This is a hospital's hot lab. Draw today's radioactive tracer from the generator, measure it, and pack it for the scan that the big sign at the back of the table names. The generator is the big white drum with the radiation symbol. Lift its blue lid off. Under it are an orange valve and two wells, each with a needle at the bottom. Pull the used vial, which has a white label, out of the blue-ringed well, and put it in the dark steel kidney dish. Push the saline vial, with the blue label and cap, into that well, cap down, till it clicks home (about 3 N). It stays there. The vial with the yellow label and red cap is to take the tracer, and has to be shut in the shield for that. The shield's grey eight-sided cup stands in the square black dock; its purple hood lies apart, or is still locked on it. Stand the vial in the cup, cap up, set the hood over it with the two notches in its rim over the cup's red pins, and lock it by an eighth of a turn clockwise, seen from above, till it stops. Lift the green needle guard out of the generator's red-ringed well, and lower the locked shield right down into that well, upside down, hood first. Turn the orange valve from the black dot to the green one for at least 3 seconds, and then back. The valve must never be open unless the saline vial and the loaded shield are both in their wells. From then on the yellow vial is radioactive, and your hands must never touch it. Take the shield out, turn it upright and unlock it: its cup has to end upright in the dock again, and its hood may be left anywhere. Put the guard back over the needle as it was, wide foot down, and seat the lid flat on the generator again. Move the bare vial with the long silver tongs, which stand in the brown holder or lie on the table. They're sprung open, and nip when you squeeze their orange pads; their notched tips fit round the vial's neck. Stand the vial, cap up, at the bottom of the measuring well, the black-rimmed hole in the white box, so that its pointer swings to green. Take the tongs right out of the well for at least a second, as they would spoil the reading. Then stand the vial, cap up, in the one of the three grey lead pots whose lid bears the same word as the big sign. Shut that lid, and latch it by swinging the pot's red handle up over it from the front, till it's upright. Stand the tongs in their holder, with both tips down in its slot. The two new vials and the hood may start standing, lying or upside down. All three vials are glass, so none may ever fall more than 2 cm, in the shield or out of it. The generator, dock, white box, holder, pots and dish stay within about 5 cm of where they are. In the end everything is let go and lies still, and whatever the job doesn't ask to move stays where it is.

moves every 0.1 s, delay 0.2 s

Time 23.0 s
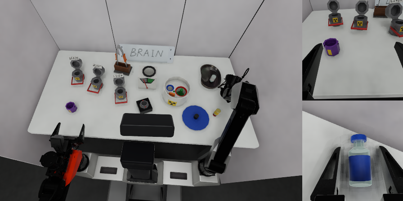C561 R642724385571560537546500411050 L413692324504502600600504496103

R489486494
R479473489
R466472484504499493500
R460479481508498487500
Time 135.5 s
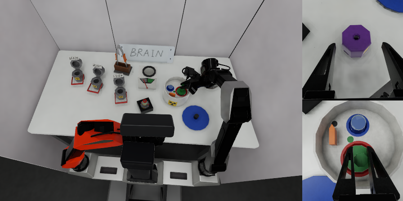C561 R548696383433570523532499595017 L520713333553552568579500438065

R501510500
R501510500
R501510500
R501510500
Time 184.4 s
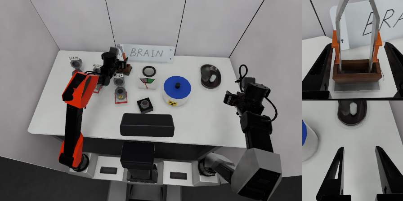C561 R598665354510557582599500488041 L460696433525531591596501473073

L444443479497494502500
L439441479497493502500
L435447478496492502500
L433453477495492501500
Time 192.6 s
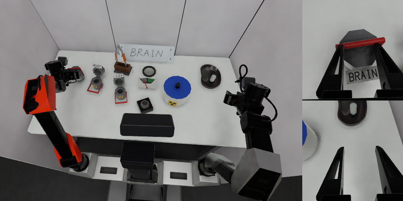C561 R598665354510557582599500488041 L391703414502550586600501497041

L502499501
L502499501
hold
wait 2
L500489487
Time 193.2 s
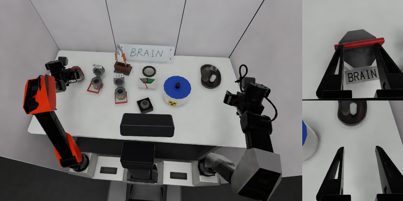C561 R598665354510557582599500488041 L392703414502551586600500497041

L500478472
L499461457
L496448449
L496458466504499501500
L497474486505499501500
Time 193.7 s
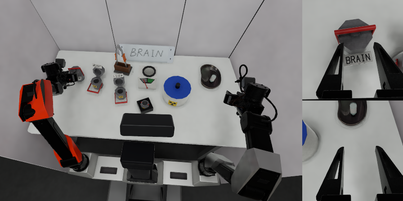C561 R598665354510557582599500488041 L392697404503553585600499497041

L499494496
L499503497
L498503498
L498502498
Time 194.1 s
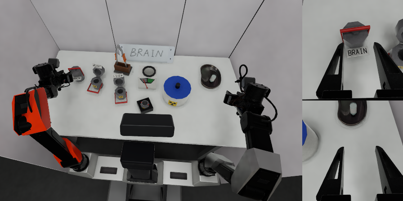C561 R598665354510557582599500488041 L392687398502549587600500497041

L499501499
hold
hold
hold
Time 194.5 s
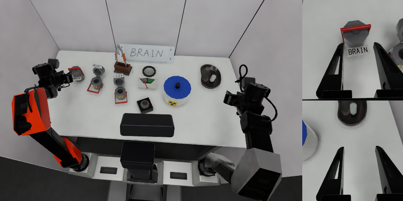C561 R598665354510557582599500488041 L392688398502549587600500497041

hold
hold
hold
hold
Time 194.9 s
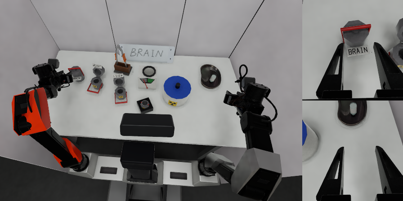C561 R598665354510557582599500488041 L392688398502549587600500497041

hold
hold
hold
hold
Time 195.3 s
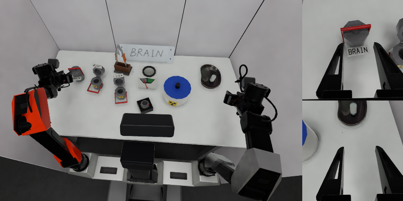C561 R598665354510557582599500488041 L392688398502549587600500497041

hold
hold
hold
hold
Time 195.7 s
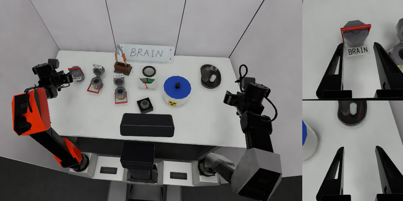C561 R598665354510557582599500488041 L392688398502549587600500497041

done
